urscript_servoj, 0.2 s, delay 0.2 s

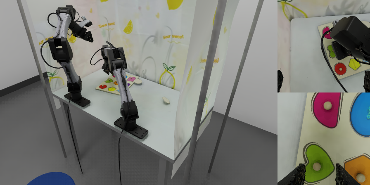R joints 57 138 121 -48 9 35, 333 232 70, 35 26 -90, 36 -92 -13, 36. L joints 39 67 98 -88 28 36, 217 306 356, 65 -7 -76, -11 -99 0, 93. Camera -633 -763 787, 67 51 -54, 60 -80 0
servoj([0.9870, 2.4143, 2.1192, -0.8404, 0.1489, 0.6037]) # right
rq_move(156) # right
servoj([0.6775, 1.1752, 1.7026, -1.5432, 0.4851, 0.6366]) # left
rq_move(3) # left

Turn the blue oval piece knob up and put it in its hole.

servoj([0.8446, 2.3359, 2.0347, -0.8791, -0.0081, 0.1698]) # right
rq_move(97) # right
rq_move(1) # left
